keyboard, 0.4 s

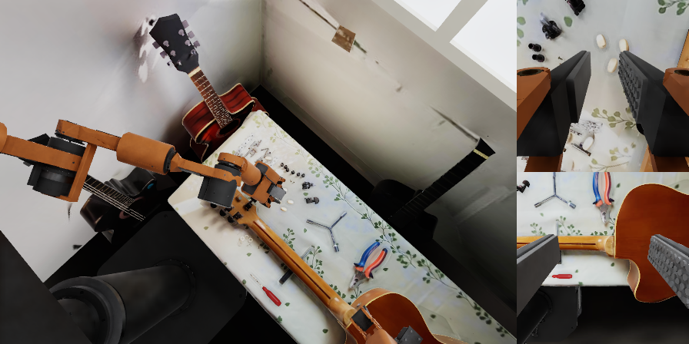R 230 668 -143, 16 97 19, 71 2 -71, 72. L 58 902 151, 34 94 -6, -50 13 -85, 23. Camera 979, 0 97 24, 100 0 0

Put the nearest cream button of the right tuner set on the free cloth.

L> a18 f16 w10 k2 e6 j2 x1
